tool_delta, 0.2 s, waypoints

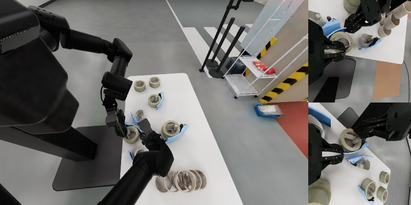R -69 687 258, -38 78 50, 80 0 60, 2. L -183 653 238, 16 90 -41, -95 3 -30, 3. Camera 717, 0 80 60, 100 0 0

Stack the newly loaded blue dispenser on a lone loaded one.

R500500500500500500498 L506500500500499500499
